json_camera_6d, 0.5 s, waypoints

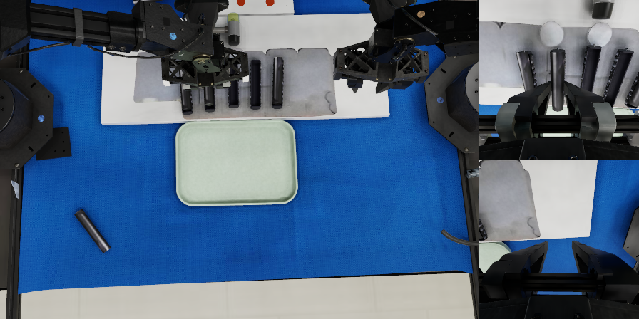R 236 -139 871, 1 22 97, 100 4 -1, 36. L -61 -150 913, -1 10 99, 100 -6 2, 16. Camera 925, 0 -19 -98
{"right": {"position": [0.236, -0.139, 0.871], "rotation": [0.041, -0.974, 0.223, 0.999, 0.039, -0.014], "gripper": 0.036}, "left": {"position": [-0.061, -0.150, 0.913], "rotation": [-0.059, -0.993, 0.103, 0.998, -0.057, 0.019], "gripper": 0.016}}

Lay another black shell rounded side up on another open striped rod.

{"right": {"position": [0.236, -0.139, 0.871], "rotation": [0.041, -0.974, 0.223, 0.999, 0.039, -0.014], "gripper": 0.036}, "left": {"position": [-0.062, -0.151, 0.923], "rotation": [-0.066, -0.993, 0.102, 0.998, -0.064, 0.022], "gripper": 0.000}}
